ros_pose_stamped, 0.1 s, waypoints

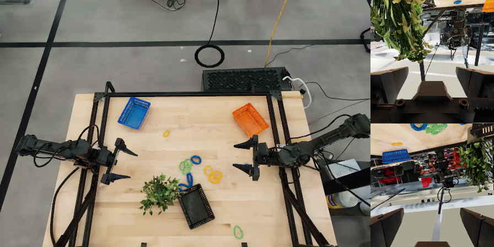R -17 -186 176, 13 98 -13, -97 15 17, 78. L -58 227 191, -25 -97 -2, 97 -25 4, 80. Camera -269 15 1066, 41 0 -91, -1 -100 -1
right_pose: {position: {x: -0.0172, y: -0.1862, z: 0.1764}, orientation: {x: -0.445, y: 0.606, z: 0.476, w: 0.456}}
right_gripper: {position: 0.0778}
left_pose: {position: {x: -0.0576, y: 0.2269, z: 0.1909}, orientation: {x: 0.573, y: 0.426, z: -0.545, w: 0.439}}
left_gripper: {position: 0.0798}

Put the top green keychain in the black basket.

right_pose: {position: {x: -0.0140, y: -0.1666, z: 0.1632}, orientation: {x: -0.386, y: 0.692, z: 0.447, w: 0.415}}
right_gripper: {position: 0.0702}
left_pose: {position: {x: -0.0576, y: 0.2268, z: 0.1903}, orientation: {x: 0.574, y: 0.427, z: -0.545, w: 0.438}}
